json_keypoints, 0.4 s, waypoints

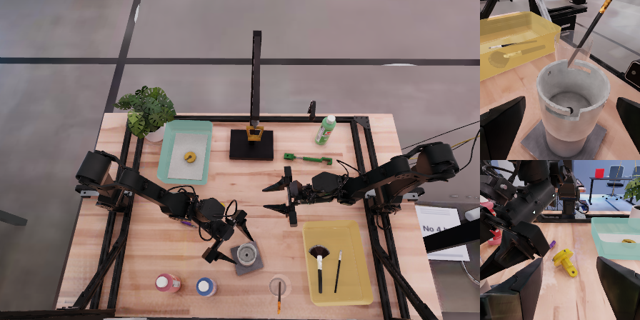R -19 -57 160, -4 98 -18, 100 4 1, 45. L -167 17 105, -53 -73 -43, -81 59 1, 79. Camera -296 12 1025, 43 2 -90, 1 -100 -1
{"right": {"points": [-13.9, -174.8, 181.4, -51.5, -58.3, 159.5, 13.5, -55.4, 160.0]}, "left": {"points": [-102.9, 104.9, 156.7, -206.9, 46.3, 105.7, -126.8, -11.8, 105.1]}}

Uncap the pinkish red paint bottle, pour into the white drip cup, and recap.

{"right": {"points": [-13.9, -174.8, 181.3, -52.1, -58.3, 159.5, 14.0, -55.4, 160.0]}, "left": {"points": [-94.9, 115.6, 162.1, -199.2, 57.4, 110.9, -118.7, -1.4, 110.8]}}
